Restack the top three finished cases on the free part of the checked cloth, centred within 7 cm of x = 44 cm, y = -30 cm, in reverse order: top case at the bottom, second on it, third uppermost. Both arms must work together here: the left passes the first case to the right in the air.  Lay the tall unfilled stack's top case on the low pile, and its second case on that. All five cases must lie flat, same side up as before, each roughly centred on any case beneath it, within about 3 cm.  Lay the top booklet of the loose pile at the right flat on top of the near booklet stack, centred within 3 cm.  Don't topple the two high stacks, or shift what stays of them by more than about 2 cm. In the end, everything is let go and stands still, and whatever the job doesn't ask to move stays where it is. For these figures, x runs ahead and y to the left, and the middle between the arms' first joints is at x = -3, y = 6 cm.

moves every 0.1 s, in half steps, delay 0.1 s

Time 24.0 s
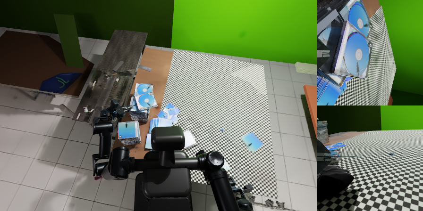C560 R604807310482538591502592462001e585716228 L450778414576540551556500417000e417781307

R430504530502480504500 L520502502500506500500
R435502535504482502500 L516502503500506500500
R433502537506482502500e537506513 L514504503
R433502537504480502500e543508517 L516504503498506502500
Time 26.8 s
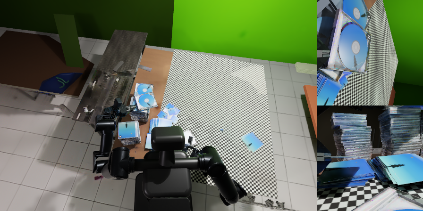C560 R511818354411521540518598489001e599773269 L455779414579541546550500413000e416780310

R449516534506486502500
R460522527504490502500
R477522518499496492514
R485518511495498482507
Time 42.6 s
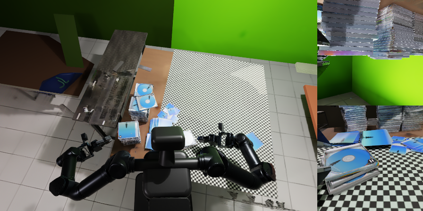C560 R572811363417551520549586487032e631749288 L415789359586500551500400500024e387745274

R450478552505498510500
R448478550503498510500
R450478552505498510500
R450476552505498512500
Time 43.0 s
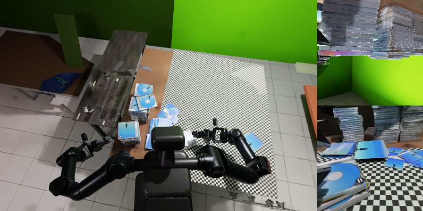C560 R562808372413545520544589489032e630753296 L415789359586500551500400500024e387745274

R446476552505500512500
R446476550505500512500
R446476550505498512500
R446476550503498512496
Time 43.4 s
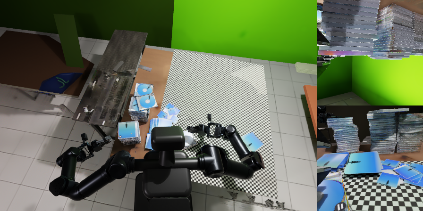C560 R552804381410538520537592491032e626759304 L415789359586500551500400500024e387745274

R444474551503498512500
R446474550505498512500
R446474550505498512500
R446474550505498512500
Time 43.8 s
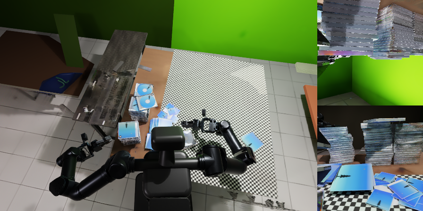C560 R542800390407531519530595492029e620764313 L415789359586500551500400500024e387745274

R444474549503498512500
R444474549503498512500
R444474549503498512500
R446474548505498512500
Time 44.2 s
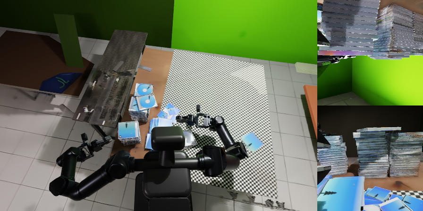C560 R531796399405523519522597494029e612769322 L415789359586500551500400500024e387745274

R446474548505498512500
R444474549503498512500
R444474549503498512500
R444474549503498512500
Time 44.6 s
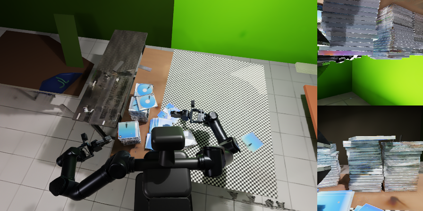C560 R520792409403514518514599496029e603771333 L415789359586500551500400500024e387745274

R444474549503498512500
R446474546505498512500
R449474542505498510500
R464480529502498506500
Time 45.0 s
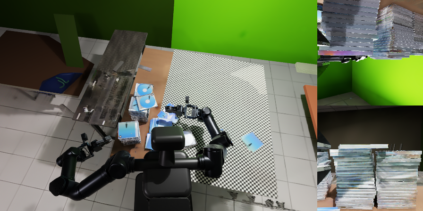C560 R511789417402507517507600498029e595770341 L415789359586500551500400500024e387745274

R472482524502498506500
R474486522
R474486520500500504500
R477488518500500504500
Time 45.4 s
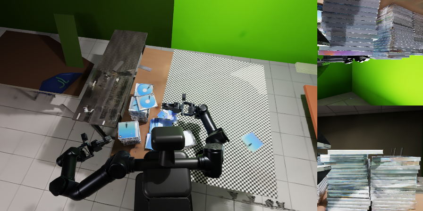C560 R505786422401504517503600499029e589768347 L415789359586500551500400500024e387745274

R483492515
R489492511502500502500
R489492509
R489494509500500504500
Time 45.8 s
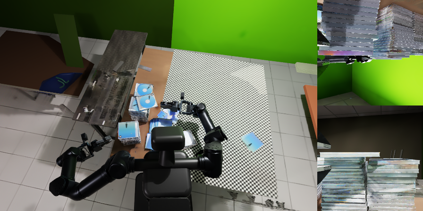C560 R503786424401502517502600499029e587767349 L415789359586500551500400500024e387745274

R487492511
R487494511
R489492507
R494494504
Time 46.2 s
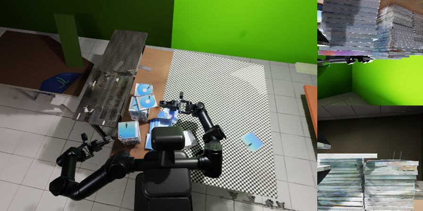C560 R501785425401501517501600499029e585767351 L415789359586500551500400500024e387745274

R496496502
R496496502
R496496500
R498496502
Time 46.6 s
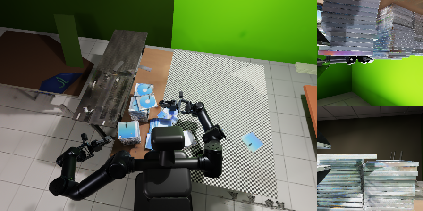C560 R500785425401501516501600499029e585766351 L415789359586500551500400500024e387745274

R498498502
hold
hold
hold
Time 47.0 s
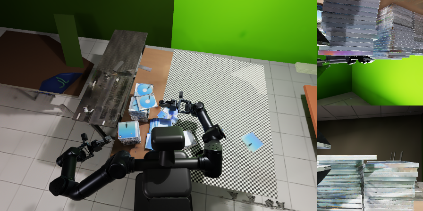C560 R500784426401501516500600499029e584766351 L415789359586500551500400500024e387745274

hold
R492500501
R484500501
R470500504502498502500
R460500507
R460496505500500500488
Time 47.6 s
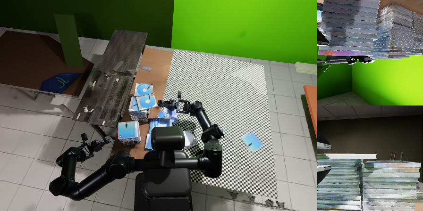C560 R495785427401500516500600500029e582766352 L415789359586500551500400500024e387745274

R468496503500500500488
R484496501500500502482
R494498500500500500488
R502480500500500500487e516494503
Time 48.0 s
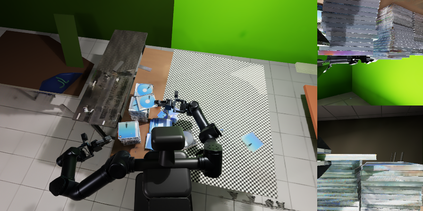C560 R491784427401500516500600500011e579766353 L415789359586500551500400500024e387745274

R504462500500500500490e520494500
R508462499502498498490
R506462500500500500490
R504476502
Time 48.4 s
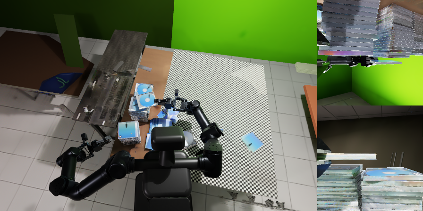C560 R491778427401501516501600500011e581765353 L415789359586500551500400500024e387745274

R504492500
R504502500
R504502500
hold
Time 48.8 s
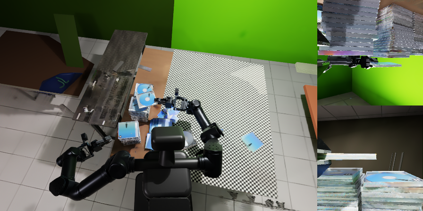C560 R491776427401501516500600500011e582765353 L415789359586500551500400500024e387745274

hold
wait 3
R509496493
R519494484
R536494471500502498490
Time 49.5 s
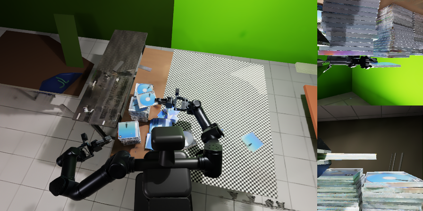C560 R493775426401500516500600500011e585767350 L415789359586500551500400500024e387745274

R547496458500504496490
R554502452
R556508449498502496490
R556514451498504494490
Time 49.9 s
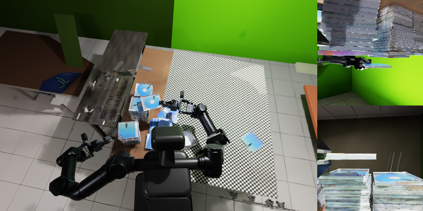C560 R502774418402502518502600500011e592770342 L415789359586500551500400500024e387745274

R556516451500504496490
R554520450498504496490
R554522452498504496490
R554526452498504496490
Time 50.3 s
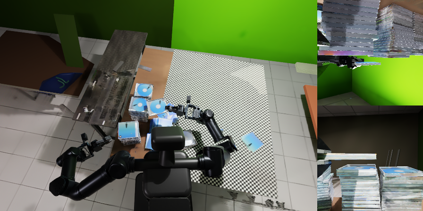C560 R513776409402504521504600499011e602772331 L415789359586500551500400500024e387745274

R554526452498502496490
R554528452498502494490
R554530452498504494490
R552532452498504496490
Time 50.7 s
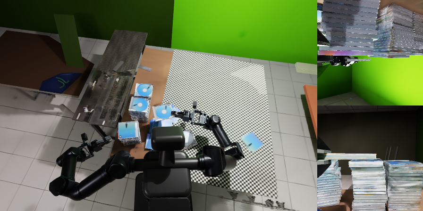C560 R525780399403507523507600498011e611771319 L415789359586500551500400500024e387745274

R550534452498504496490
R550534452498502494490
R550534452498502494490
R552534454498504496490
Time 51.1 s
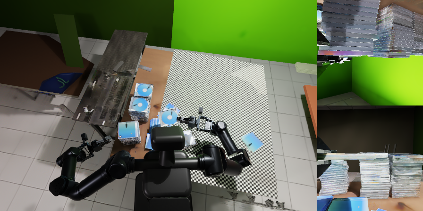C560 R534786391404510525509600498011e616769309 L415789359586500551500400500024e387745274

R550536452496504496490
R550538452496504494490
R549538454498502494490
R549540454498502496490
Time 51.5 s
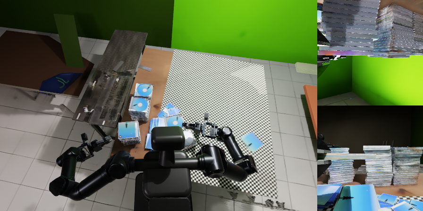C560 R545793381405513527513599497011e621765298 L415789359586500551500400500024e387745274

R549540456498504496490
R549542456496504496490
R547540454496504496490
R547544456498504496490
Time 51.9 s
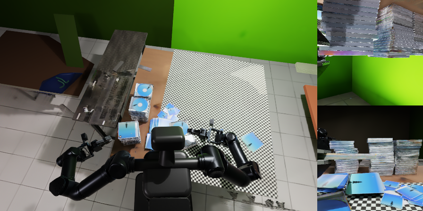C560 R555800373406515530515599496011e622762290 L415789359586500551500400500024e387745274

R547546456498504496490
R543546460496504496490
R541548463496504496490
R528546472498504496504
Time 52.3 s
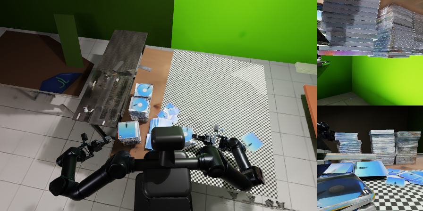C560 R564809365407518531517598495011e622760284 L415789359586500551500400500024e387745274

R517544481
R501534492495502490514
R494528498493500483500
R490512501490500475509
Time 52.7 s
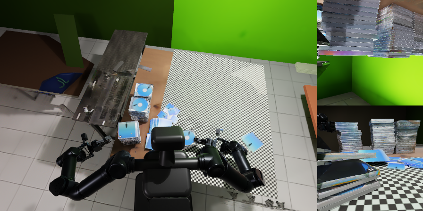C560 R566816363409525532523597492017e622760282 L415789359586500551500400500024e387745274

R490508501487500467500
R496504498489500467508
R500506496489498469508
R523502490494498478508
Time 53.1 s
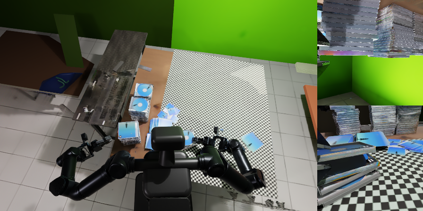C560 R565819363418550529547586483029e623758281 L415789359586500551500400500024e387745274

R543498485497500490500
R533504487498500494500
R529488486
R537466483
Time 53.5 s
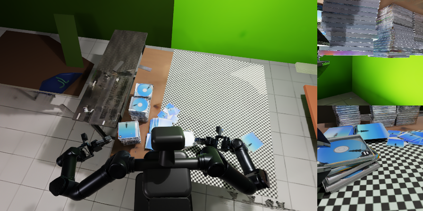C560 R570817361421554528551584483032e625755280 L415789359586500551500400500024e387745274

R533460487
R517464493
R508482495
R504498496
